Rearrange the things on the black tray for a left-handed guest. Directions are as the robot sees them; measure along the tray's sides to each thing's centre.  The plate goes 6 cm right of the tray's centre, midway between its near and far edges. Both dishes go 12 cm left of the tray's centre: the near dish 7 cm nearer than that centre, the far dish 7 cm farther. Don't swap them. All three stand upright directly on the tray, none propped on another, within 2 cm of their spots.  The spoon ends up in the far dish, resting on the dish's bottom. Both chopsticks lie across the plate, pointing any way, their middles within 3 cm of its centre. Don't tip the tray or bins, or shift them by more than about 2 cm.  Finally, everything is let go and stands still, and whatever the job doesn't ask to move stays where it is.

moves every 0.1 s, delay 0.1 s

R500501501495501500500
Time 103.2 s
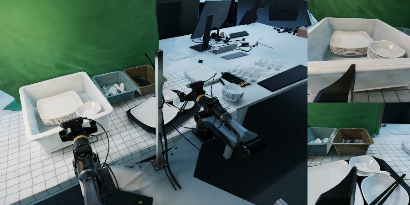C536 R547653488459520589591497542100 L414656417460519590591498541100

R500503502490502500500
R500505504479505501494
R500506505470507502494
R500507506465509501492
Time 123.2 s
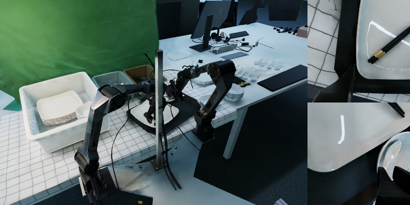C536 R531676505480588543459453578021 L504676456495597523562485577100

hold
hold
R499509503501501501500
R498518506502501501500
R496527509
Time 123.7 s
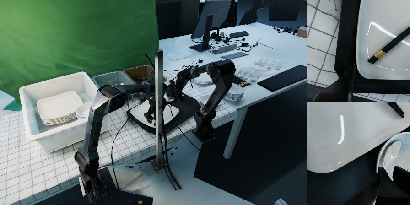C536 R530677506480588543460452578021 L504676456495597523562485577100

R496533510502500501500
R496530510
R496525509
R499515505
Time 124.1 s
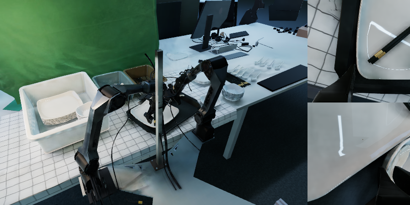C536 R528686510479587545460450577021 L504676456495597523562485577100

R501509501
R503505498500501500478
R504504497499501499478
R503504497499500499492
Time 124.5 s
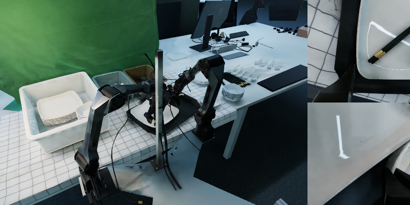C536 R527687513477584548464446576005 L504676456495597523562485577100

R505509492497498497500
R507511491497499496500
R506510491497499496500
R507503493497500497497
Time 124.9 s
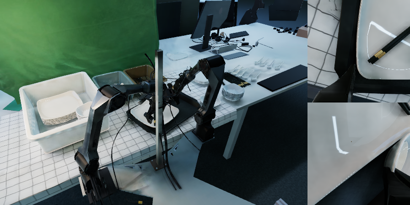C536 R527686513476584549463446575004 L504676456495597523562485577100

R508496494496500497497
R510487495496499497497
R511479496497500498497
R509484498
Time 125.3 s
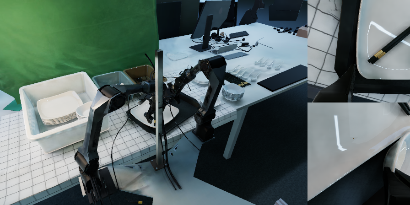C536 R528684512478586547460448576003 L504676456495597523562485577100

R504488501
R500490505
R499490505502502502497
R499490506502502502497
